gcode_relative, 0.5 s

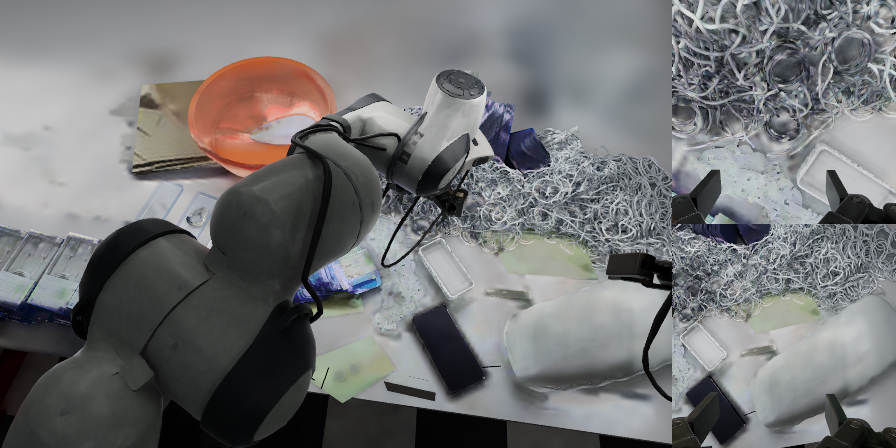R 399 -360 345, 33 -6 -94, -17 -98 0, 88. L 613 -97 107, -1 -4 -100, -36 -93 4, 88. Camera 152 30 898, 46 6 -89, 12 -99 0

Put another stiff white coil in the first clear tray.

T1 G91 G1 X0.0 Y0.0 Z0.0 A0.0 B0.0 C0.0 S87.3
T2 G91 G1 X1.2 Y-6.9 Z-22.5 A0.0 B0.1 C0.2 S87.8
